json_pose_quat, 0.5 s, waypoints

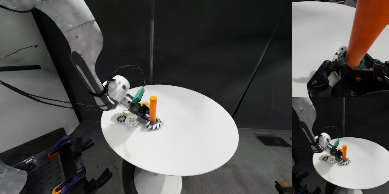R 600 -122 37, 46 -68 -57, -81 -58 3, 65. Camera 251 -420 454, 60 63 -49, 72 -70 -1
{"arm": {"position": [0.600, -0.122, 0.037], "rotation": [0.223, 0.792, -0.399, 0.404], "gripper": 0.065}}

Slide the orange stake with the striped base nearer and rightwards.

{"arm": {"position": [0.541, -0.173, 0.038], "rotation": [0.210, 0.790, -0.406, 0.408], "gripper": 0.025}}
